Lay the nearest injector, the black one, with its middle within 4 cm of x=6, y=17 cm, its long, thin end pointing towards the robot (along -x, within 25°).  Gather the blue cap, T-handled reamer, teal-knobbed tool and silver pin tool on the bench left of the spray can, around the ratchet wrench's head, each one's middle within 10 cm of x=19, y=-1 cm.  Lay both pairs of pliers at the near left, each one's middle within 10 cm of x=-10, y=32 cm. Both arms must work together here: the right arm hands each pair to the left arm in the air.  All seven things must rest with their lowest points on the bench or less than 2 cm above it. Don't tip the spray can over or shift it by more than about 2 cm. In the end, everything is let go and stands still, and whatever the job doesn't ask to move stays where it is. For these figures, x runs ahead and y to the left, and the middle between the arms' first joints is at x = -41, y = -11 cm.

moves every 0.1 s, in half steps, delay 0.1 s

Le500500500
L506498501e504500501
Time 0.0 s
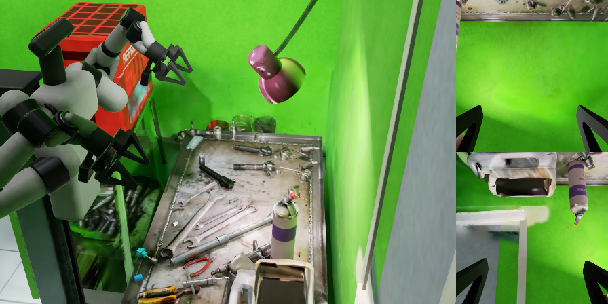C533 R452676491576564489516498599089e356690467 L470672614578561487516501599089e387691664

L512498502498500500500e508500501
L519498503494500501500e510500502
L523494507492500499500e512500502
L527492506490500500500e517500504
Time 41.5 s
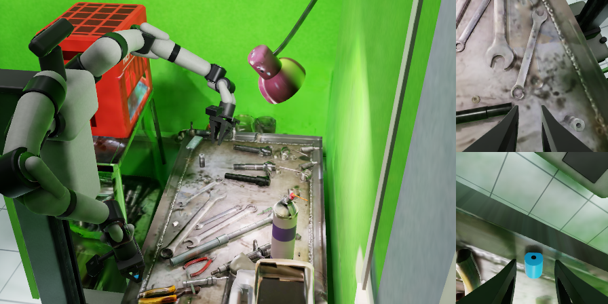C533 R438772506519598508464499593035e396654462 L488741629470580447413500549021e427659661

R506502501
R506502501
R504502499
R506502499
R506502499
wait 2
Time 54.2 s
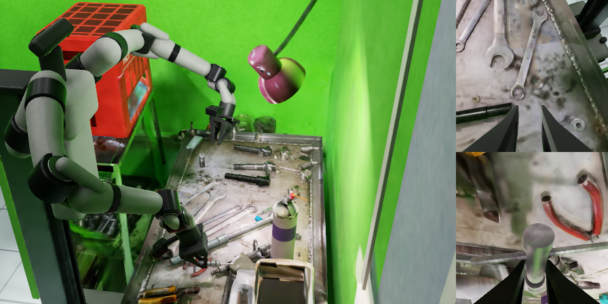C533 R486759509535594502500498600019e413661467 L488741629470580447413500549021e427659661

R579490636510536497490
R571498633510536498490
R576498628510536498490
R581496631512534496490
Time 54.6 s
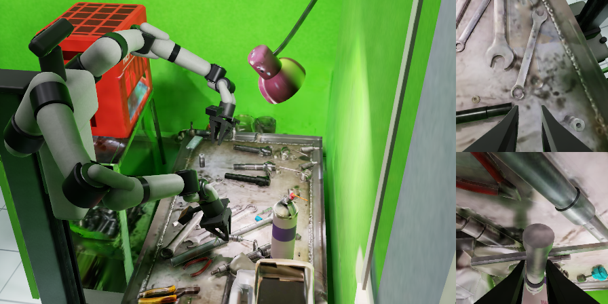C533 R503758536537593495529494595019e428673479 L488741629470580447413500549021e427659661

R595492619512540496490
R602494610514546498490
R612498560514548498490
R616502519514544496490
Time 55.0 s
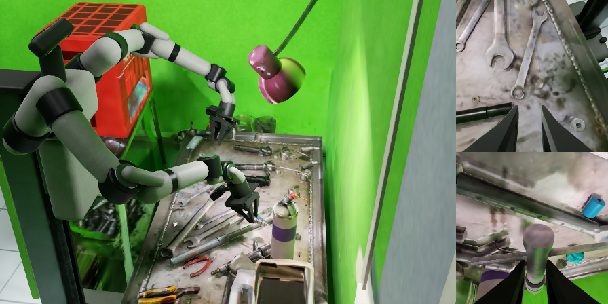C533 R522758552537592490554488583019e439683496 L488741629470580447413500549021e427659661

R588528482508534497490
R555554473506524499490
R517564493506510501490
R502552516
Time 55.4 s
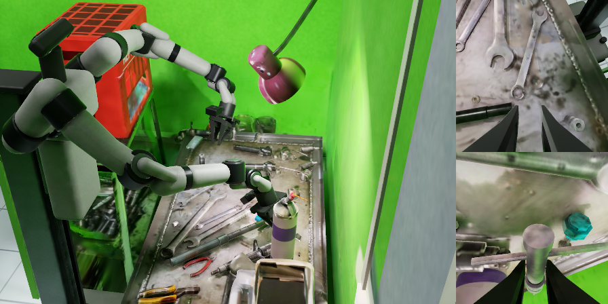C533 R538765545536592483571484568019e445686512 L488741629470580447413500549021e427659661

R502528524
R505512519
R505504509
R504498512
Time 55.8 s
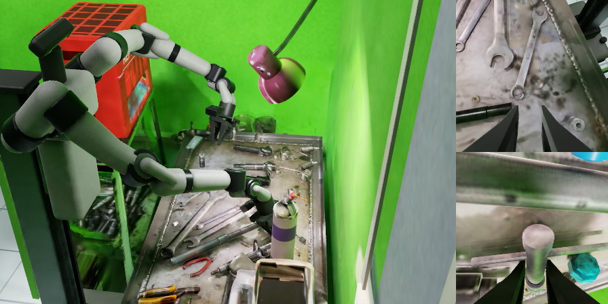C533 R538772547536592485571483568019e445689517 L488741629470580447413500549021e427659661

R503496508
R503496508
R503496506
R503496506
R503498506
R503498506
R503496508
R503496508
R503496506
R503496506
R503498506
R503498506
R503496508
R503496508502500500514
R503496506502500500509
R503496508502500500508
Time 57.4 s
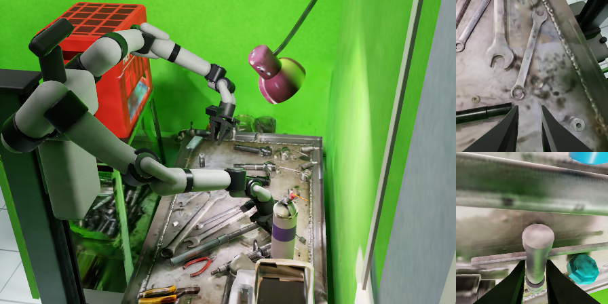C533 R538772547536592485571483569023e445688518 L488741629470580447413500549021e427659661

R503496506
R503496506
R503496506
R497470507502498500500
R491444509502496500500
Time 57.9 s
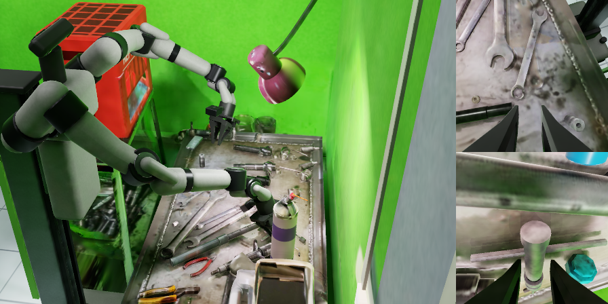C533 R538770548536592486570483569027e445687514 L488741629470580447413500549021e427659661

R475434496498472500500
R460446474492450501500
R432470442490444502500
R416480430490446502500
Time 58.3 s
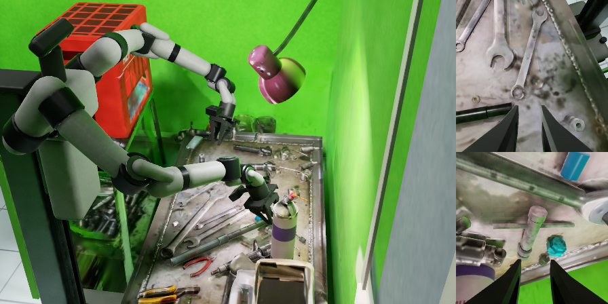C533 R532759549540592494549484586027e442683502 L488741629470580447413500549021e427659661

R401494424490446503500
R402500426492446503500
R404502426492446499500
R406502425490444500500
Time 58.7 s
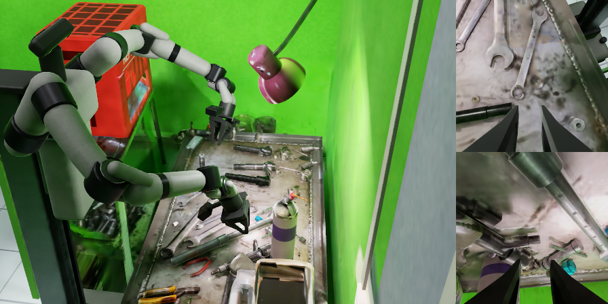C533 R508758535539592507504491600027e431671481 L488741629470580447413500549021e427659661

R404502430490442502500
R407500431492442501500
R411500437492448501500
R420502441492454501500
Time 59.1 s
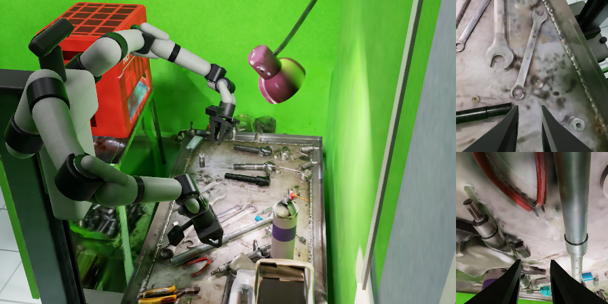C533 R490759524534593516466496594027e422663472 L488741629470580447413500549021e427659661

R439500459496464501500
R452498467496472501500
R471498480498480498500
R482498487498488498500
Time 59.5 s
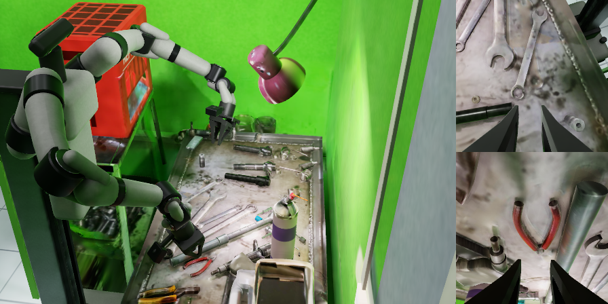C533 R477760516528594520443500582027e414657468 L488741629470580447413500549021e427659661

R493498495
R500498500
R503498504
R503498504
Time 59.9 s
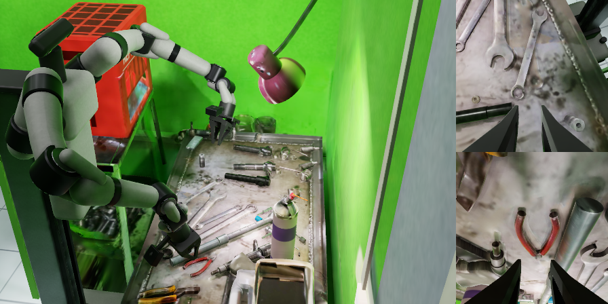C533 R475760515528594520440501580027e413657467 L488741629470580447413500549021e427659661

R503498504
R502498502
R504498501
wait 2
R511526490502508500500
R519552481502516500500
R513566480500514502500
R512554496502508502500
R513532504
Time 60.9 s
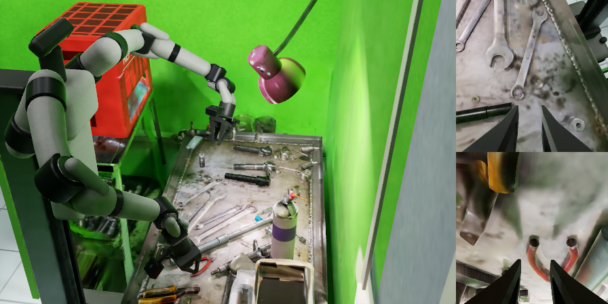C533 R477771510528594518447500585027e415662468 L488741629470580447413500549021e427659661

R510520502
R509508503
R509502505
R509498505
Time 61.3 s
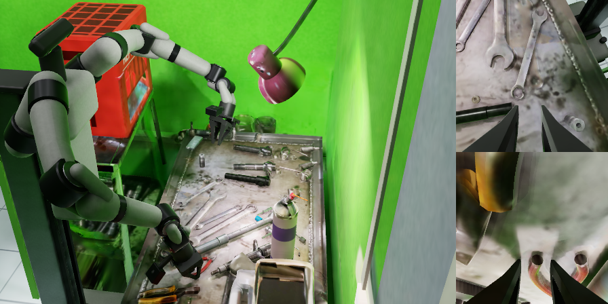C533 R477774510528594518447500585027e416665468 L488741629470580447413500549021e427659661

R507498503
R507498503
R507498503
R507498503
R507498503
R505500503
hold
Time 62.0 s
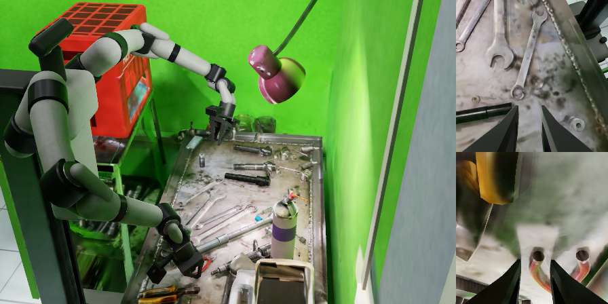C533 R478773510528594518447500585027e416665469 L488741629470580447413500549021e427659661

hold
hold
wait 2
R500500500500500500472 L500500500498500500534
R500500500500500500472 L500500500500500500534
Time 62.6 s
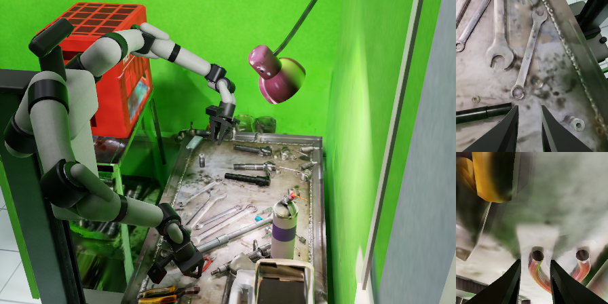C533 R478773511528594518447500585023e416665469 L488741629470580447413500549028e427659661

R500500500500500500482 L500500500500500500520
R500500500500500500482
R500500500500500500482
hold
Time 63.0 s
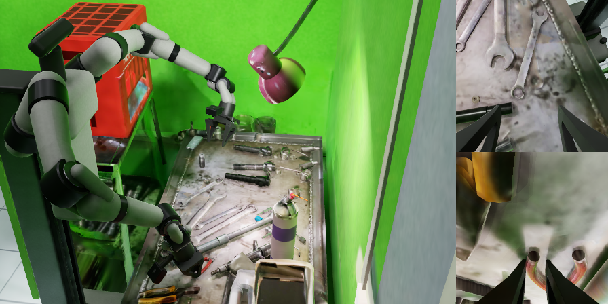C533 R478773511528594518447500585018e416664468 L488741629471579447412500548054e427659661

hold
R501468496500496500490
R503438493500494500490
R502404512498488498490 L495498483
R494392527498486500490 L489496467
R486422581500484500490 L482492446500504498500
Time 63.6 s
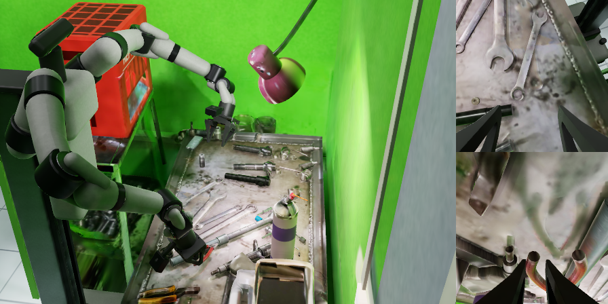C533 R480760513529594520442501581018e415658468 L488740627470579447413499549054e427658662

R477462615500486500490 L478490439
R468488634501484504490 L479486428500504498500
R467488641501482504490 L477488427
R472486634500484502490 L479488430
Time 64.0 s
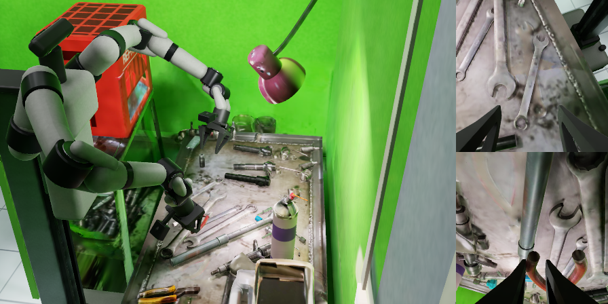C533 R476751538526594523433501574018e421656473 L482739611468579448414499551054e425655662

R472484636500484502490 L481490440500502498500
R472488624500484502490 L486492451
R479486616500484500490 L487494457502502498500
R483488590500488500490 L491494465
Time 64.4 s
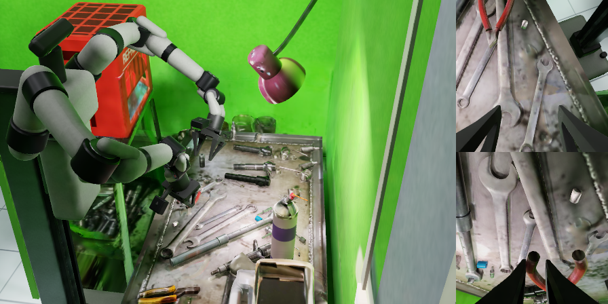C533 R471749561523594525426500567018e430659481 L478738602468579448415499552054e424653661

R484492569500492500490 L494494473
R488496542 L497496480
R492498526498496502490 L495498483
R496498513 L498500488
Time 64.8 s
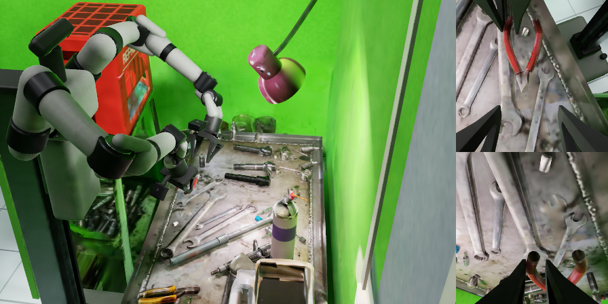C533 R469748573522594527423500563018e436661488 L476737598468580449415499552054e424652661

R499498504 L501500494
R496500499 L501500496
R495500497
R496500499 L501500496
R496500499
R496500499
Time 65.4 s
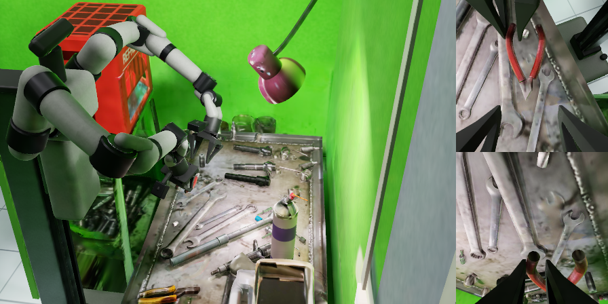C533 R469748574522594527422500563018e437662489 L476737597468580449415499552054e424652661

R496500499
R496502499
R498500498
hold
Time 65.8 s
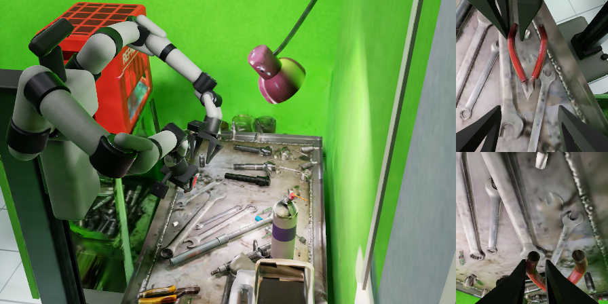C533 R469748574522594527422500563018e437662489 L476737597468580449415500552054e424652661

hold
L492516485
L483532470
L476542459
L474546462
L477538471
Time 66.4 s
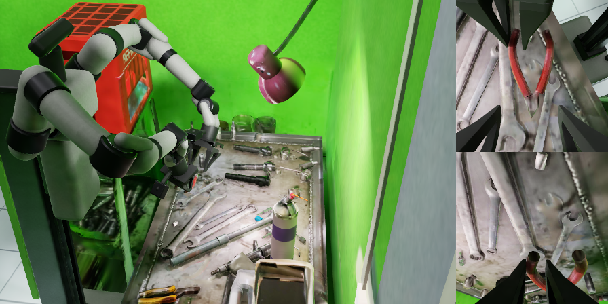C533 R469748574521594527422500563018e437662489 L474743591469580449415501552054e426655660

L482528476498498502500
L492518487
L491514491
L493508497
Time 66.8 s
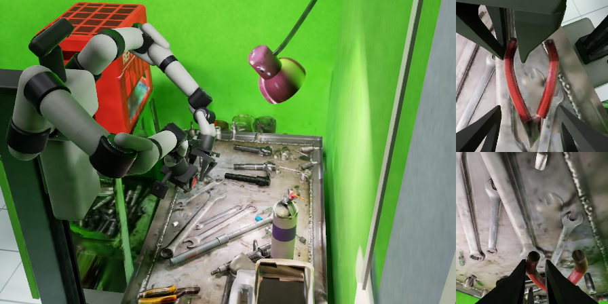C533 R469748574521594526422500563018e437662489 L472747587470580448414501551054e427658660

L494506499
L496504501
L496504501
L496504501
L496504499
L496504501
L498504500
L498502500
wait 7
L500502500500500500460
